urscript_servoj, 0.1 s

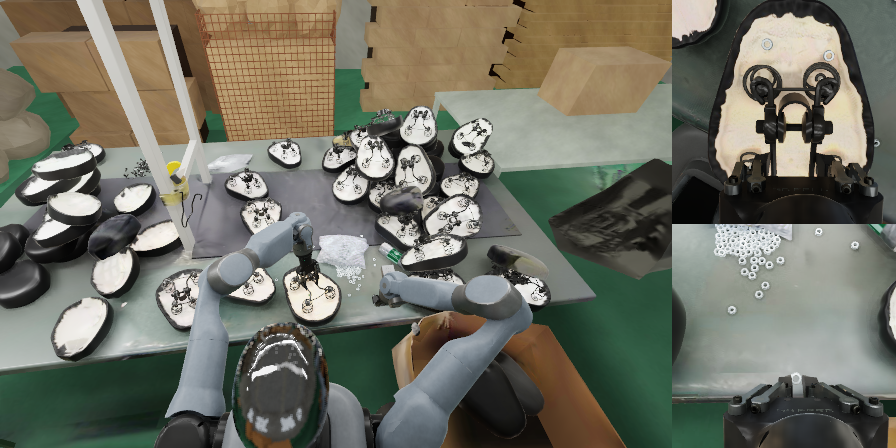R joints 63 45 -123 103 142 -23 27, 514 -283 102, 31 3 -95, 8 -100 0, 11. L joints 137 90 -76 -42 130 26 -77, 577 -6 154, -21 -14 -97, 58 -81 -1, 50. Camera -128 -61 1224, 70 -4 -71, -3 -100 2
servoj([1.0985, 0.7807, -2.1415, 1.7946, 2.4818, -0.4062, 0.4736]) # right
rq_move(227) # right
servoj([2.3950, 1.5712, -1.3242, -0.7395, 2.2770, 0.4454, -1.3499]) # left
rq_move(132) # left

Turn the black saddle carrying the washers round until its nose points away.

servoj([1.1099, 0.7963, -2.1639, 1.7943, 2.4903, -0.3937, 0.4566]) # right
rq_move(255) # right
servoj([2.4116, 1.5632, -1.3616, -0.7201, 2.3574, 0.5849, -1.3707]) # left
rq_move(233) # left
